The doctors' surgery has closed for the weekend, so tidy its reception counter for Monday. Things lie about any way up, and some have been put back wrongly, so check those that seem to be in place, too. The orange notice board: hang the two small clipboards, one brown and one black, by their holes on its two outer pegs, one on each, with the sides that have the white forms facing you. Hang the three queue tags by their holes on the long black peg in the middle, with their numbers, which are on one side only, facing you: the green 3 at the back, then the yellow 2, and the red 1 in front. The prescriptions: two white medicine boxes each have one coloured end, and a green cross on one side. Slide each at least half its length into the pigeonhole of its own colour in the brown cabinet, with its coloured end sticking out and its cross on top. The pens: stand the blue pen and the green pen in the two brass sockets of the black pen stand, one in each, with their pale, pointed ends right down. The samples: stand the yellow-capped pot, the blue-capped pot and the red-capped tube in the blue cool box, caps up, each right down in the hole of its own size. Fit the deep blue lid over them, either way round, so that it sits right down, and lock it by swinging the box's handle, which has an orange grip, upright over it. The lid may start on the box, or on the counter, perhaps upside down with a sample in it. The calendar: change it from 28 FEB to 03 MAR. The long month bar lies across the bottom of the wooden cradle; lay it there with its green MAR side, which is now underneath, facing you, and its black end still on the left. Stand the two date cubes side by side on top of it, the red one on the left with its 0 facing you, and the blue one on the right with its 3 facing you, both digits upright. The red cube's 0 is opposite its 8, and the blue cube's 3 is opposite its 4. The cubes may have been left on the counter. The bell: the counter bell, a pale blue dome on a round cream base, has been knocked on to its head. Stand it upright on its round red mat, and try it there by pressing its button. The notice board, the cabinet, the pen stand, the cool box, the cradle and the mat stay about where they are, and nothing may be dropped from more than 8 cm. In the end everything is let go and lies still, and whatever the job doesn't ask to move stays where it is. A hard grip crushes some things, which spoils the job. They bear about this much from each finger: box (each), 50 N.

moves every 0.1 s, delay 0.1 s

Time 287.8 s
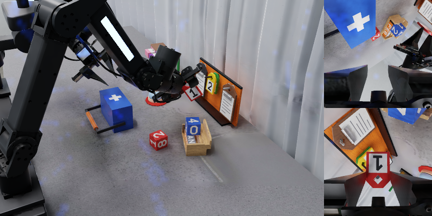C532 R520615468552549570424563513043 L460610467566549443574444538033

R504500506505510505490 L478521502505496504500
R504501508506511506490 L473525501506496505500
R502500505504508504490 L485513501505497502500
R502501504504508505490 L489515501504498501500
R503500505505510505490 L487523502504498501500
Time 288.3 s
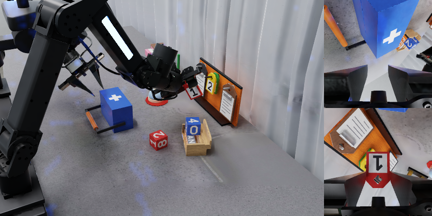C532 R521615470558548566422556527043 L450620467564558450576449539033

R503501507506511506490 L483531501505498502500
R502502505504508505490 L490519501504499500500
R503502504504509505490 L491518501504499499500
R503502505505511506490 L488523501504499500500
R502502506506512507490 L485527501504499502500
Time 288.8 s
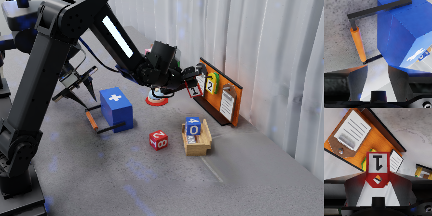C532 R522615473562548562422547542043 L442633467562564455578451539033

R503502507507514508490 L491517501504499500500
R505503508508516509490 L494511501503500499500
R504503509508518510490 L498504500502500498500
R504504509508518511490
R504504508509518511490 L502497500
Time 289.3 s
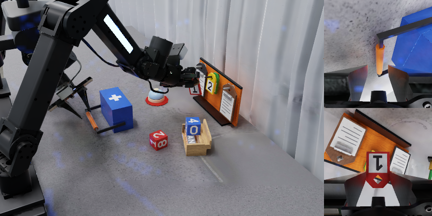C532 R523616478569550553429531563043 L438641467561568459579452538033

R504505507509519511490 L501498500
R504505507508519511490
R503504508508518511490
R503505507508518510490
R503505505507517510490
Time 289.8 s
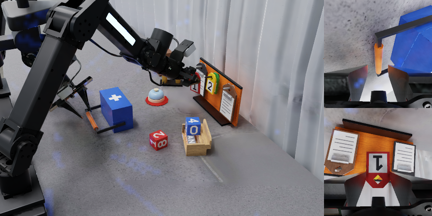C532 R525616483573555541446509583043 L438641467562567459579451538033

R502505503505513507490
R501504500503509505490
R504504499500505502490
R506503500
R507502499
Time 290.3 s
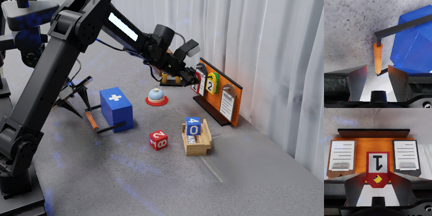C532 R526618485573559535458499591043 L438641467562567459578451538033

R508502499
R509502499
R505503499
R502503499
R500502499
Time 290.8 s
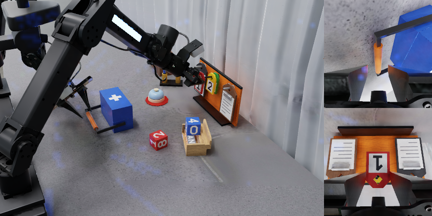C532 R529618485573559534459499591043 L438641467562567459578451538033

hold
hold
hold
hold
hold
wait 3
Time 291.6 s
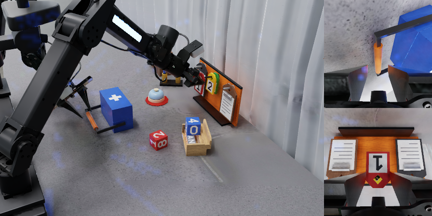C532 R529618485573559533459499591043 L438641467562567459578451538033

R502500500
R503500500
R505499500
R506499500501501499490
R507500501
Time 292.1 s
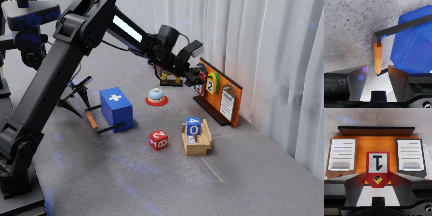C532 R530618486574559533459500591043 L438641467562567459578451538033

R508500503
R506498502
R506499502
R507500502
R506501501
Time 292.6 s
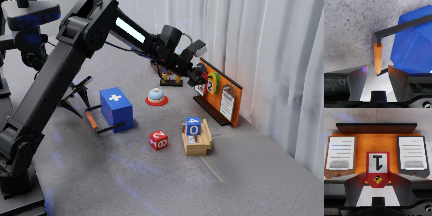C532 R533618487574558533460500591043 L438641467562567459578451538033

R503501500
hold
hold
hold
L506506496
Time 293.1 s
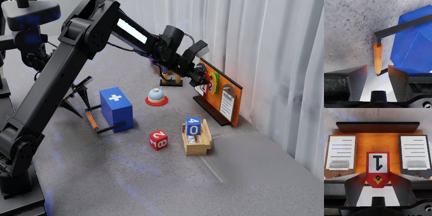C532 R534619487574558533460500592043 L438641467562567459578451538033

L512513492
L512513493
L510509495
L506506497
L504504498
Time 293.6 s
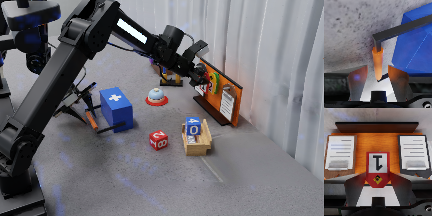C532 R534619487574558533460499591043 L442645465562567459579450537033

L502502499500499500475
L501501500500499501475
L500502500499499501486
L500502501500499501494
L500501501500499500494
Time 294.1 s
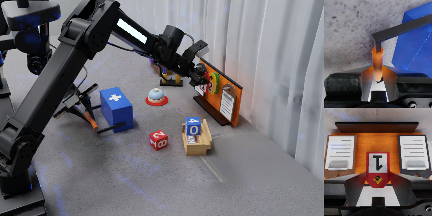C532 R534619487574558533460499591043 L443646464562567459578450537014

L500501501500499501494
L500497501
L500494501
L500489501
L501487501
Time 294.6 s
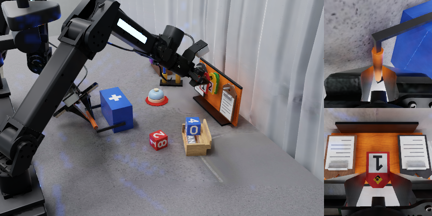C532 R534619487574558533460499591043 L443644464562567459579451537014

L502484502
L503483502
L506481503
L508481504
L510481506
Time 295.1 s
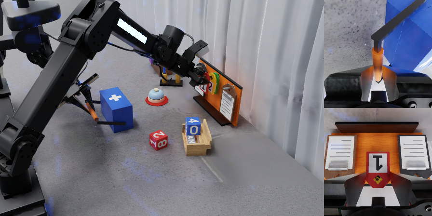C532 R534619487574558533460499591043 L444636464562568459579451538014

L512480506
L515480507
L518481508
L519484509
L520486509
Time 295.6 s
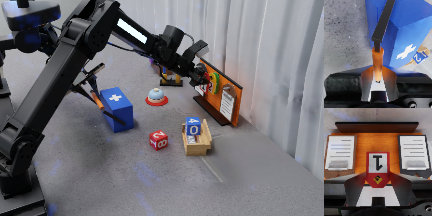C532 R534619487574558533460499591043 L450628467561568459579452538014

L513492506
L510496506
L510497506
L509497505
L507499504
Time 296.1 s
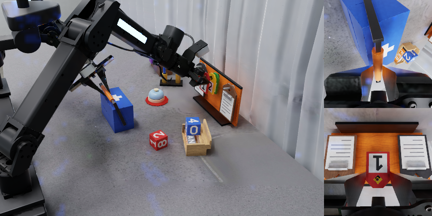C532 R534619487574558533460499591043 L457624470562567459578450538014

L506500504
L507500504
L505500503
L505501503
L505501504
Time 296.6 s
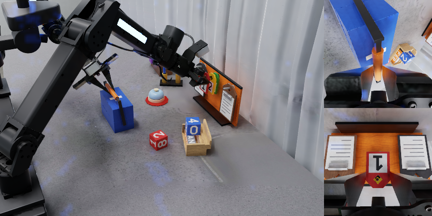C532 R534619487574558533460499591043 L460623472562567459578450538014

L504501503
L502501501
L500502501
hold
hold
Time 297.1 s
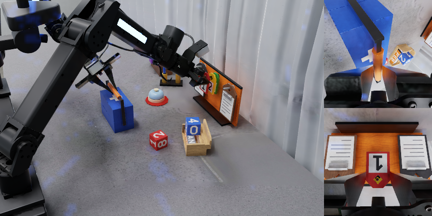C532 R534619487574558533460499591043 L462623473562567459578450538014

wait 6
R502500501 L499501499500501500519
R505501503 L499501500500501500519
R506502503 L499499500499500500514
R506503502 L502495500
R503503501 L498490503
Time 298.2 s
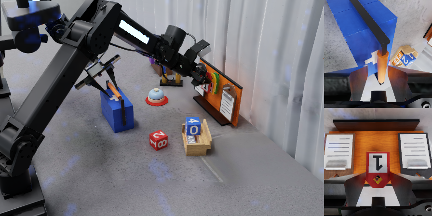C532 R536619488574558533460499592043 L461624473561568459579452537032

R501503500 L493487506
R500502499499499500519 L486482514500498499500
R499501500499499500519 L481480520500495499500
R499500500500500500513 L486485515500496499500
L486488517500494500500
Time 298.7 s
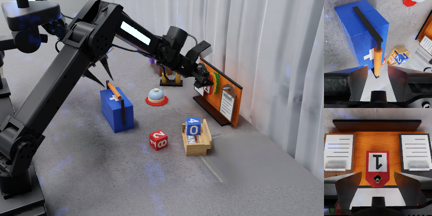C532 R536620488574558533459500591060 L456617479564567463576450541032

R499499499 L484487523500491500500
L482484529500489500500
R496496498 L482485529500488500500
R493493496 L481485530500487501500
R491490496 L481485530500487501500
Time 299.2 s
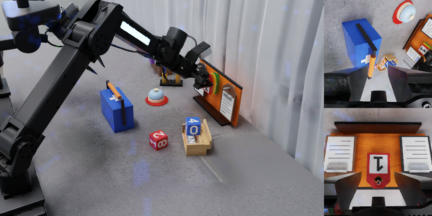C532 R535620487574559533459500591060 L448611491569567473569450552032

R488487492501502499500 L481485531500487501500
R486487486501504499500 L481486531500487500500
R485486482501505498500 L481486530500487500500
R485488476502507497500 L481485529500487500500
R484490470502508497500 L481484530500487500500
